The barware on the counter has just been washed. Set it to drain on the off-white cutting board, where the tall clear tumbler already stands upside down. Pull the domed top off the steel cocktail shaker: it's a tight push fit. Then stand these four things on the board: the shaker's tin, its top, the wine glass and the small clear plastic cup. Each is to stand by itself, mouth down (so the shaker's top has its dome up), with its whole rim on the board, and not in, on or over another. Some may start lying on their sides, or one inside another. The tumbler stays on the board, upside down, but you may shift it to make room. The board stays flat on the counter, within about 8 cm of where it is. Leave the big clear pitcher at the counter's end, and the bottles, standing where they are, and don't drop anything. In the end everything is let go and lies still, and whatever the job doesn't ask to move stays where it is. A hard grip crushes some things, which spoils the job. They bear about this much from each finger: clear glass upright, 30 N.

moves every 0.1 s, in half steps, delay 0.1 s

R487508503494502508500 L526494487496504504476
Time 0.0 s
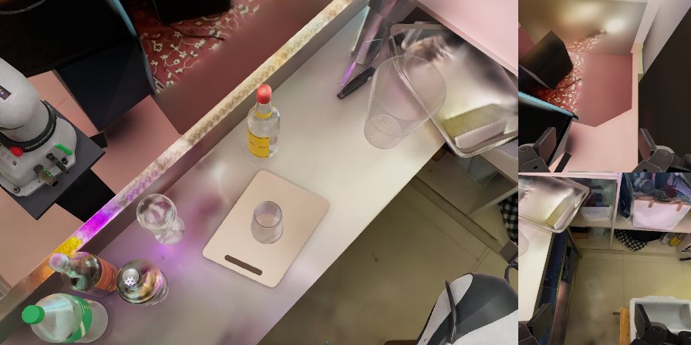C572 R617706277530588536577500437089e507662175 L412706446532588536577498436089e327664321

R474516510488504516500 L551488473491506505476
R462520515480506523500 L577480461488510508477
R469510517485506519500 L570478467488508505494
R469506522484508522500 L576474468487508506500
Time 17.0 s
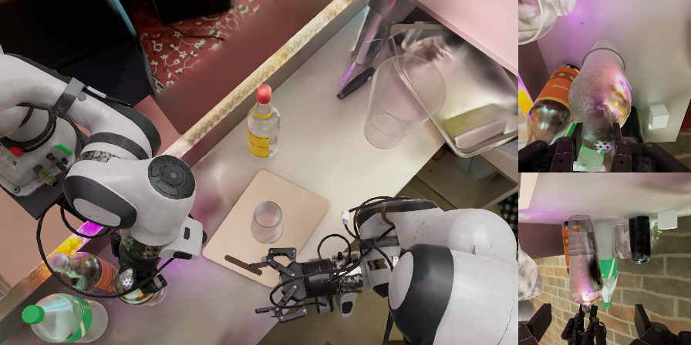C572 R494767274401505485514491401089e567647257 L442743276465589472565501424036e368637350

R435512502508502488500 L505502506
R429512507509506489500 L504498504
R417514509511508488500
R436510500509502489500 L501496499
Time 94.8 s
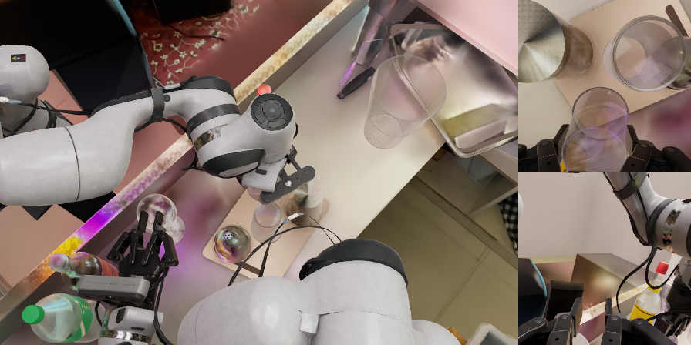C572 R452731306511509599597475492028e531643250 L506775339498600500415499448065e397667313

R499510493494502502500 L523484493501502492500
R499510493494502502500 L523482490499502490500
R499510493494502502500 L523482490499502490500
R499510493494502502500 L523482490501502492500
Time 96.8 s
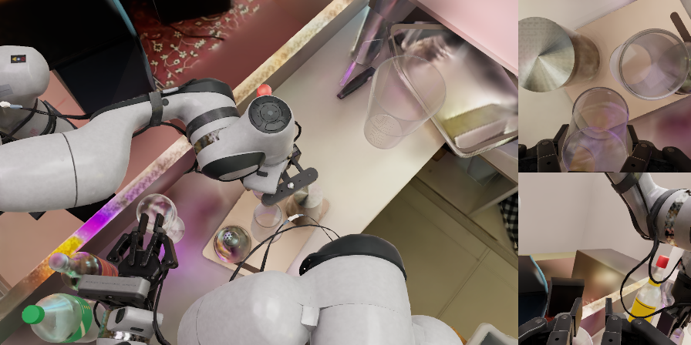C572 R452733305512512599597477492028e532644251 L509773338502600501414503449065e396668311

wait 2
L500512500
L499524499501500504500
L497534500
L500542500
L504544502
L507542502
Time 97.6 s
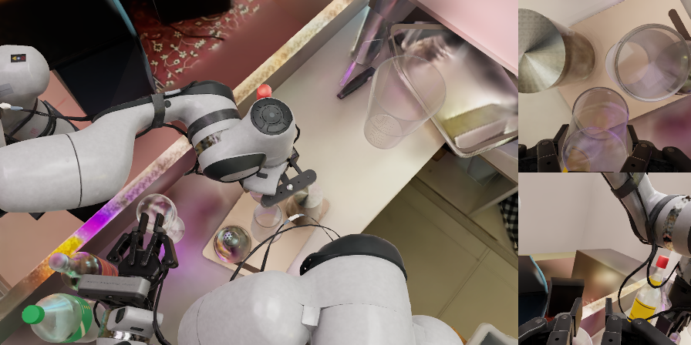C572 R452733305512512599597477491028e532644251 L507776337500600500415500448065e397669311

L510542502
L511540504
L513538502
L514534504506504498500
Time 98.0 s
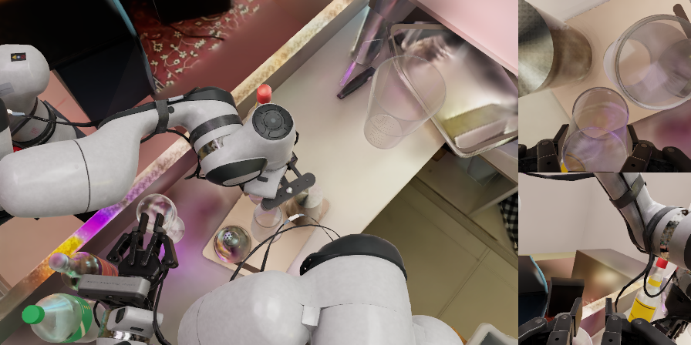C572 R452733305512512599597477491028e532644251 L507782337499600500415499447065e399671310

L514530504503504497500
L513528502
L513526502
L513526502503504497500
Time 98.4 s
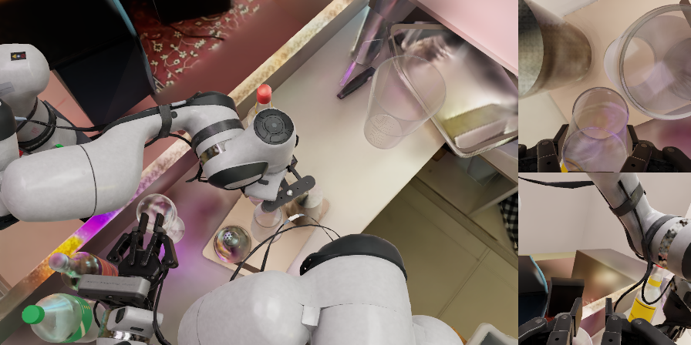C572 R452733305512512599597477491028e532644251 L507785337498600501415499447065e400673309

L513522502503504497500
L513516502504504496500
L513512502503504495500
L513510499502504496500
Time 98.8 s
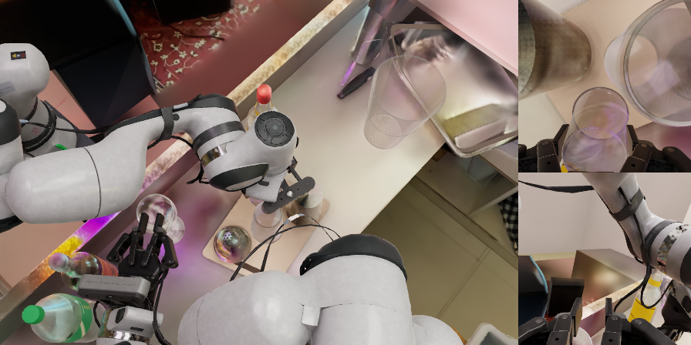C572 R452733305512512599597477491028e532644251 L507787338498600501415499447065e401674309

L510508499502504496500
L510508499
L508506501
L506504500
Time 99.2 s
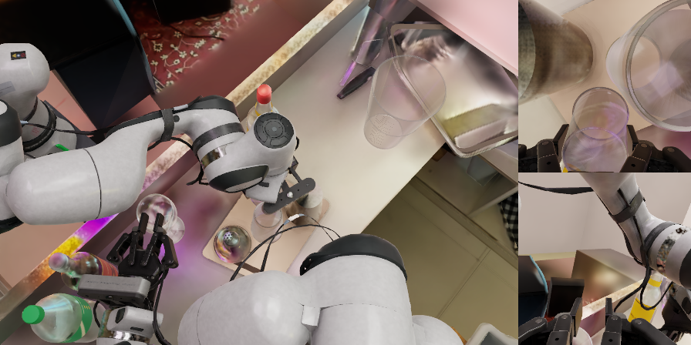C572 R452733305512512599597477491028e532644251 L508788337499600502415500448065e401674309

L503502500
hold
hold
hold
R500500500500500500528 L500502500500500500521
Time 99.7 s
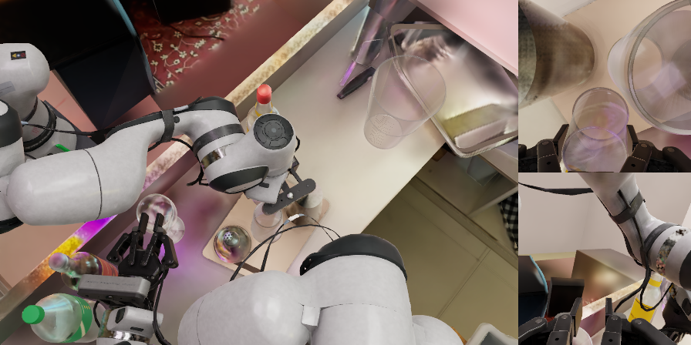C572 R452733305512512599597477491028e532644251 L508788337500600502414501448065e402675309

R500500500500500500528 L500502500500500500521
R500500500500500500527 L500502500500500500521
R500500500500500500515 L500500500500500500508
hold
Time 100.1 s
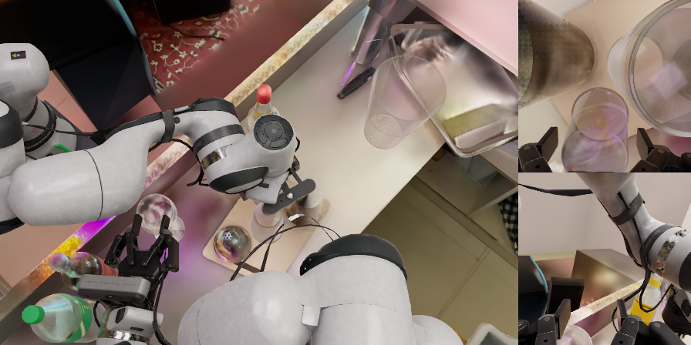C572 R452733305512512599597477491055e532644251 L508789338500600502414501448086e402675309

hold
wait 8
L500468500
L499438499
L495430497
